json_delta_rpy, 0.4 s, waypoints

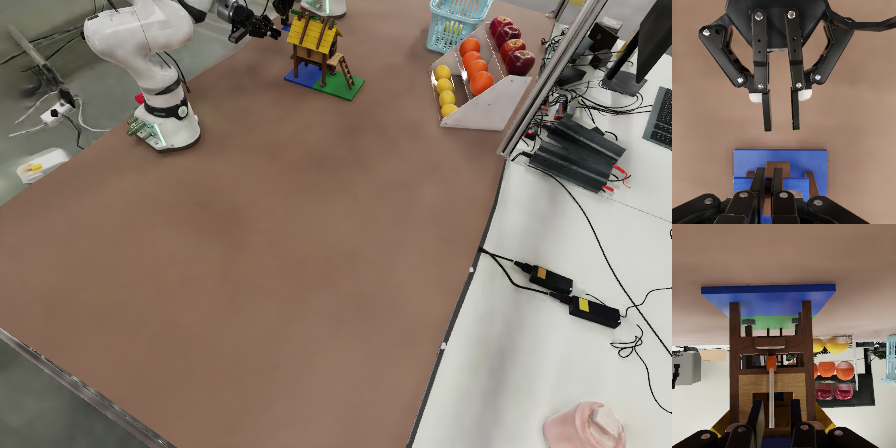R 33 8 127, 97 12 -23, -12 99 1, 22. L 78 5 193, -5 -1 -100, -7 100 -1, 10. Camera 861 -1141 862, -23 53 -82, 88 47 6

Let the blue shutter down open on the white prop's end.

{"right": {"position": {"x": -2.7, "y": -6.0, "z": 3.1}, "rotation": {"roll": -1.1, "pitch": 0.2, "yaw": -1.7}}, "left": {"position": {"x": 0.0, "y": 0.0, "z": 0.1}, "grip": 0.00}}
